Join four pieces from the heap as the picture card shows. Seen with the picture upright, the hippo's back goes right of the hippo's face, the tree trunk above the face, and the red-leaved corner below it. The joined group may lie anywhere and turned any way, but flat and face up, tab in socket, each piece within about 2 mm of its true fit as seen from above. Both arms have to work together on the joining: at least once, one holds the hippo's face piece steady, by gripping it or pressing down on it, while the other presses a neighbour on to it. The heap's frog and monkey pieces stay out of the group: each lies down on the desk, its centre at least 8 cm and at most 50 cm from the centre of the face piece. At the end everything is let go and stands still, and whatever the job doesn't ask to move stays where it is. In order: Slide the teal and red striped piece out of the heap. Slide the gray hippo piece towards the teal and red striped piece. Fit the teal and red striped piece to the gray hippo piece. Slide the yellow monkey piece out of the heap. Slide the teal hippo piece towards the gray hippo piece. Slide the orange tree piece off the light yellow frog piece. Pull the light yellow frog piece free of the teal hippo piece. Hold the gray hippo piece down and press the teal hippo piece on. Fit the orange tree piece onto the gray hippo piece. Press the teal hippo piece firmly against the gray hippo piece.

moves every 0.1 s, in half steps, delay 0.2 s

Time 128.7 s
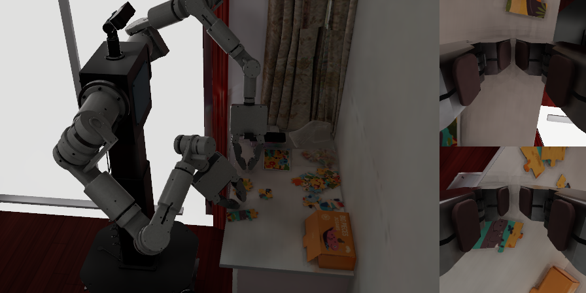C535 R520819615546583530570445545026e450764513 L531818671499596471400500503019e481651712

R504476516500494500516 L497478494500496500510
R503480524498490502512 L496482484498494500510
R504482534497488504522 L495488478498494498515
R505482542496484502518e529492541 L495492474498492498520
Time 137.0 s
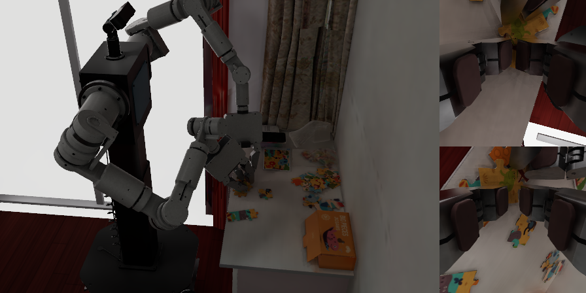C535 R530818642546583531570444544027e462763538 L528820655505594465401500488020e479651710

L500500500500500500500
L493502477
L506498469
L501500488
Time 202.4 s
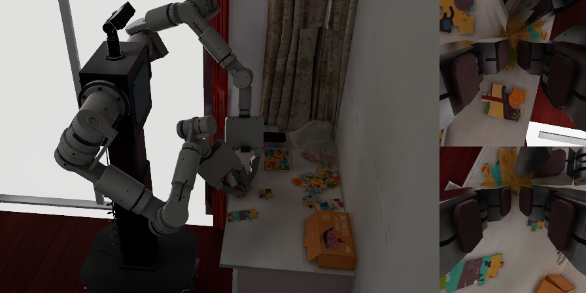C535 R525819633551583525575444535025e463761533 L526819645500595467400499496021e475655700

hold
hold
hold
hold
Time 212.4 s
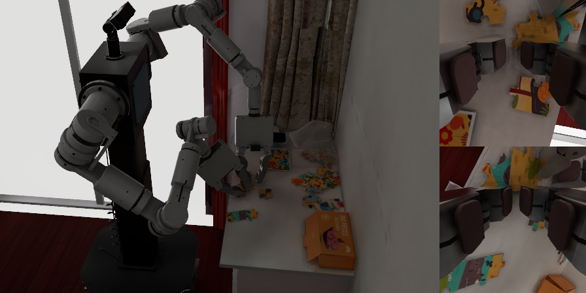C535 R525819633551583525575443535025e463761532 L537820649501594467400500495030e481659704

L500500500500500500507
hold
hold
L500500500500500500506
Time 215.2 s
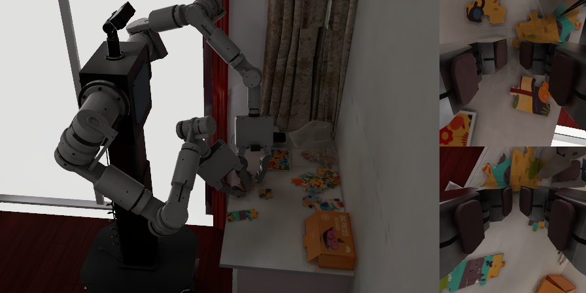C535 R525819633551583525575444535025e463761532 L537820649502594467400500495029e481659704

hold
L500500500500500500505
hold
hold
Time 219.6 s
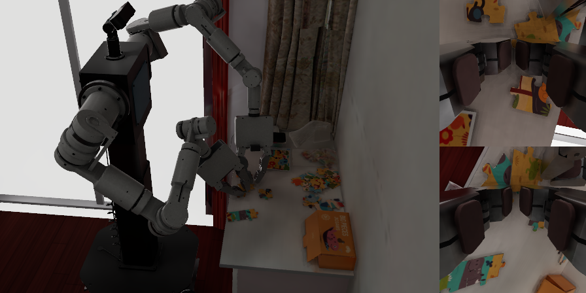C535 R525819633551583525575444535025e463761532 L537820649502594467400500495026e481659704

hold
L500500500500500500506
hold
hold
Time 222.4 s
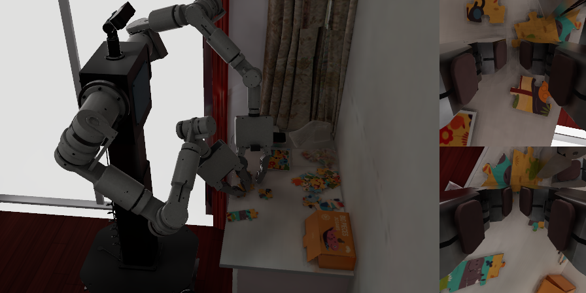C535 R525819633551583525575444535025e463761532 L537820649502594467400500495025e481659704

hold
hold
L500500500500500500506
hold
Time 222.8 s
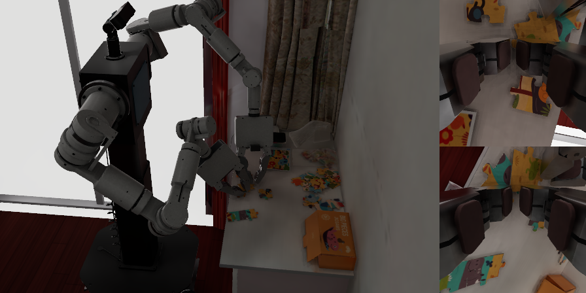C535 R525819633551583525575444535025e463761532 L537820649502594467400500495026e481659704

hold
L500500500500500500505
L500500500
hold
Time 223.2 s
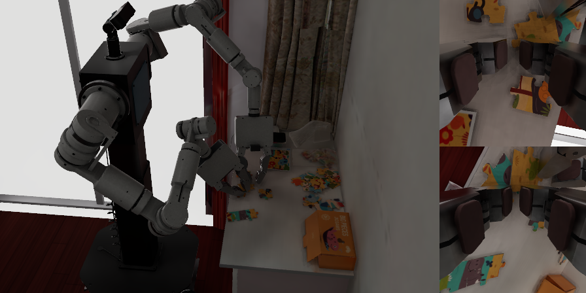C535 R525819633551583525575444535025e463761532 L537820649502594467400500495029e481659704

hold
L500500500500500500506
hold
hold
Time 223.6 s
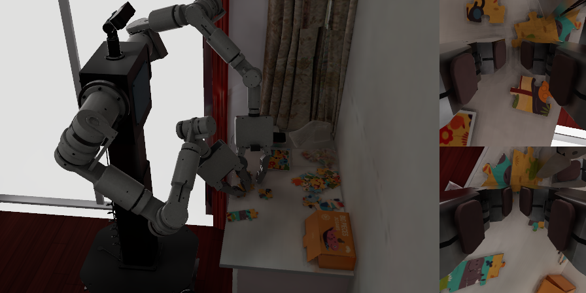C535 R525819633551583525575444535025e463761532 L537820649502594467400500495029e481659704

L500500500500500500508
hold
hold
L500500500500500500506
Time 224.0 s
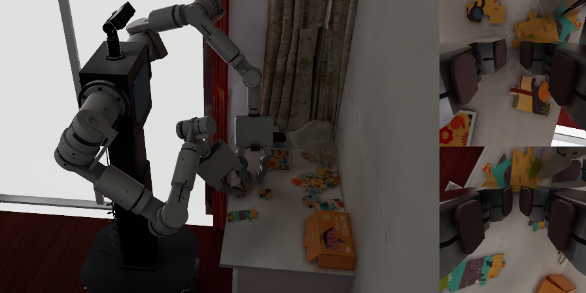C535 R525819633551583525575444535025e463761532 L537820649502594467400500495025e481659704

hold
hold
L500500500500500500506
hold
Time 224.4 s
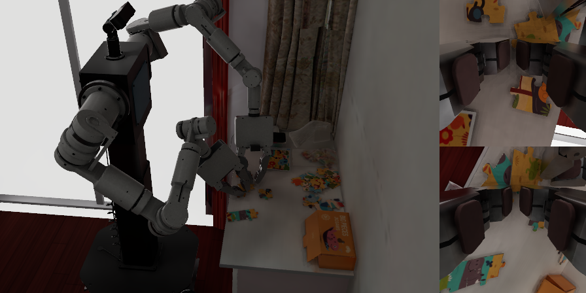C535 R525819633551583525575444535025e463761532 L537820649502594467400500495025e481659704

L500494500
L500490500
L498492496500500500505
L493494493
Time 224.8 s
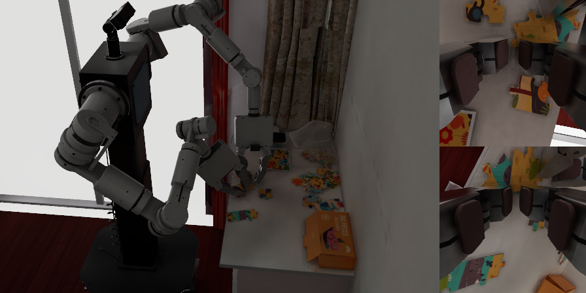C535 R525819633551583525575444535025e463761532 L537820649502594467400500495028e481659704

L486496488
L482498484500500500507
L482500482
L484500484
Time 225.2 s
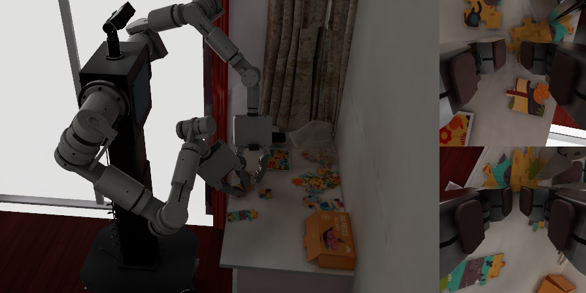C535 R525819633551583525575444535025e463761532 L535818647502594467400500495029e479658703

L487502490500500500508
L493502493
L498504496
L498506498500500500507
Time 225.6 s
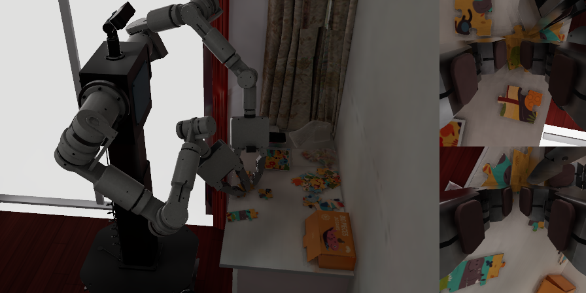C535 R525819633551583525575444535025e463761532 L532819644502594467400500495025e477657701

L498504500
L498504500
L500504500500500500506
L500504500
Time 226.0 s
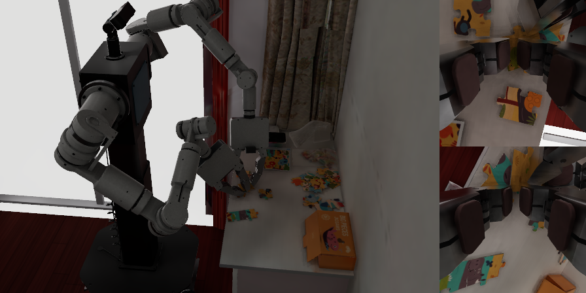C535 R525819633551583525575444535025e463761532 L532819644502594467400500495022e477657701

hold
L500500500500500500505
hold
hold
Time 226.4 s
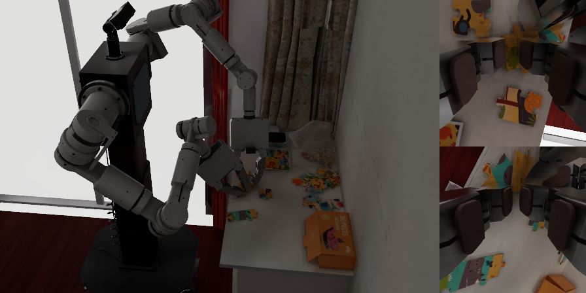C535 R525819633551583525575444535025e463761532 L532820644502594467400500495028e478658701

hold
hold
hold
hold
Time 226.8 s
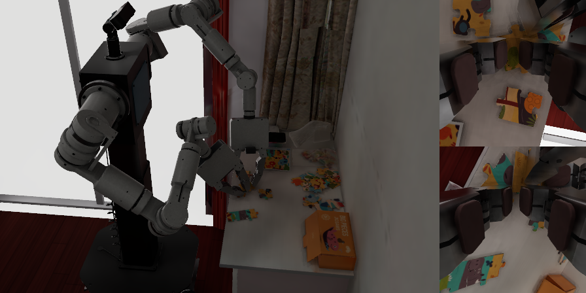C535 R525819633551583525575444535025e463761532 L532820644502594467400500495026e478658701

hold
hold
hold
hold
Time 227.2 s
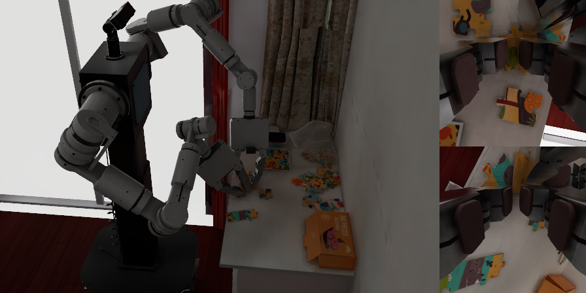C535 R525819633551583525575444535025e463761532 L532820644502594467400500495027e478658701

hold
hold
L500500500500500500505
hold
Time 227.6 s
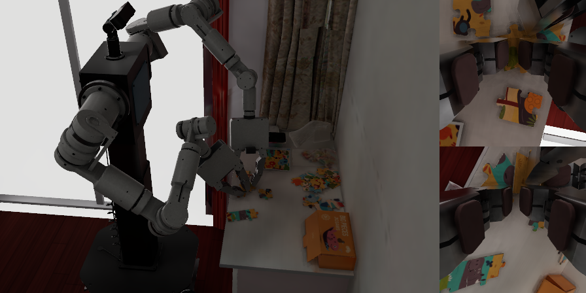C535 R525819633551583525575444535025e463761532 L532820644502594467400500495027e478658701

hold
hold
hold
hold
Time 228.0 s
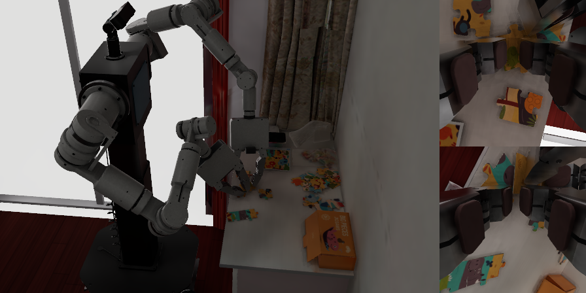C535 R525819633551583525575444535025e463761532 L532820644502594467400500495029e478658701

hold
hold
hold
hold
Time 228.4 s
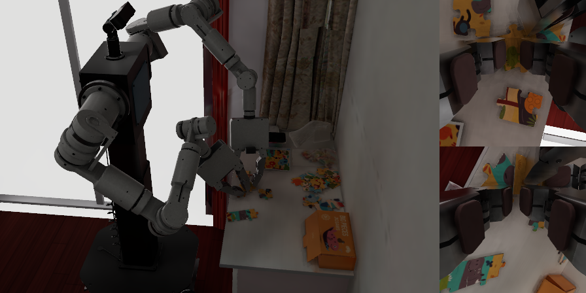C535 R525819633551583525575444535025e463761532 L532820644502594467400500495028e477658701

L500500500500500500505
hold
hold
L500502500500500500506
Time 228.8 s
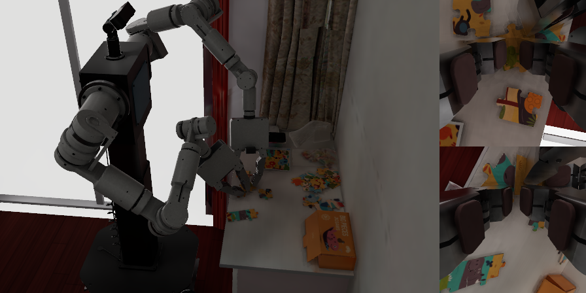C535 R525819633551583525575444535025e463761532 L532820644502594467400500495026e478658701

hold
hold
hold
R498502500 L500498500
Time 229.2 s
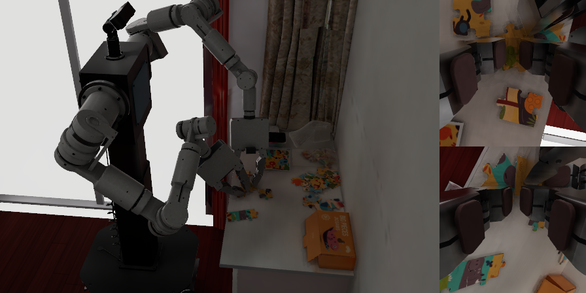C535 R525819633551582525575443535025e463761532 L532820644502594467400500495028e478658701

hold
R498502498 L500498500
R498502498
R495502495
R495502493
R492502487
R490500481
R487500477
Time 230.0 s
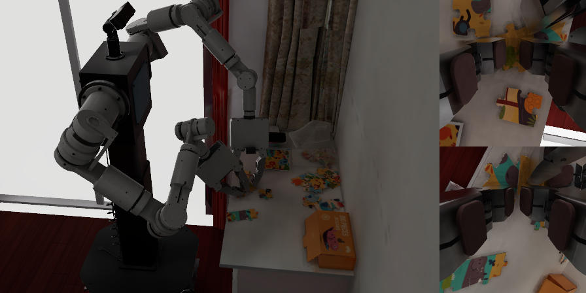C535 R524820632551582525574443535025e462762531 L532820644502594467400500495028e478658701

R487500477
R487500475
R487502473
R489502475
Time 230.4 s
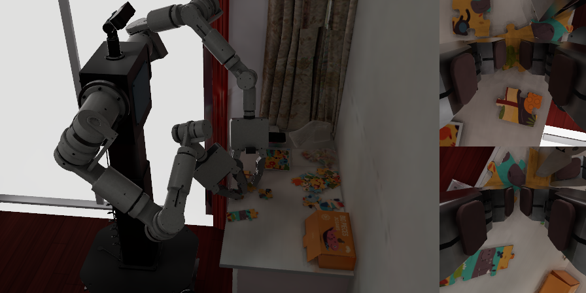C535 R521820627551582525574443535025e460762527 L532820644502594467400500495028e478658701

R489500477
R492500483
R495500489
R497500494
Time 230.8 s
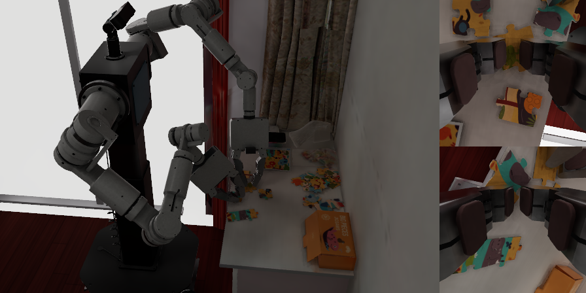C535 R519820623551582525575443535025e458763523 L532820644502594467400500495028e478658701

L500502500
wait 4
L500498500
L500494498
L501496492
L498500486
L498502486
